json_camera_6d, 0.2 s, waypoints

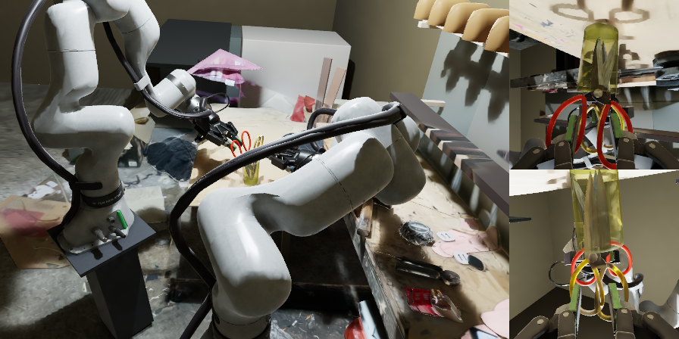R 46 -60 1340, -90 -24 37, -44 46 -77, 29. L -65 -85 1378, 73 66 -18, 53 -38 76, 35. Camera 840, 0 -83 -56
{"right": {"position": [0.046, -0.060, 1.340], "rotation": [-0.014, 0.859, 0.512, -0.439, 0.455, -0.775], "gripper": 0.029}, "left": {"position": [-0.065, -0.085, 1.378], "rotation": [-0.429, 0.651, 0.626, 0.530, -0.380, 0.758], "gripper": 0.035}}

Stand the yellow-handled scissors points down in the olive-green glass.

{"right": {"position": [0.081, -0.060, 1.313], "rotation": [-0.015, 0.865, 0.502, -0.430, 0.447, -0.784], "gripper": 0.046}, "left": {"position": [-0.096, -0.128, 1.375], "rotation": [-0.430, 0.654, 0.622, 0.523, -0.381, 0.762], "gripper": 0.051}}
